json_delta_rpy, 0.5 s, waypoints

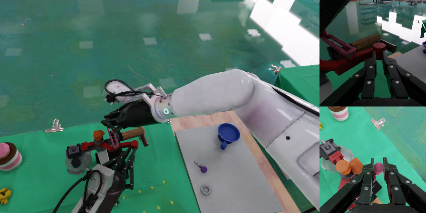R 615 3 250, 43 61 -66, 84 -55 4, 16. L 517 -62 207, 82 -56 -13, -56 -83 0, 11. Camera 220 -48 763, 63 -19 -75, -20 -98 7

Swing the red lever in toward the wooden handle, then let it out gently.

{"right": {"position": {"x": 0.6, "y": -2.6, "z": -0.8}, "rotation": {"roll": -0.4, "pitch": -0.6, "yaw": 0.0}, "grip": 0.09}, "left": {"rotation": {"roll": -0.1, "pitch": 0.0, "yaw": 0.0}, "grip": 0.11}}
